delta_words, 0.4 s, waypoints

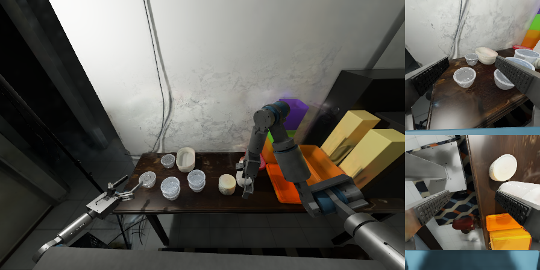R 173 565 349, 0 100 0, 21 0 98, 92. L -373 622 444, 36 24 90, 93 1 -37, 93. Base. Camera 813, -2 60 80, 100 2 0

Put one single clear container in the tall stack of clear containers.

R down 1 near 1 tipaway 0 L right 0 tipaway 0 B520503500
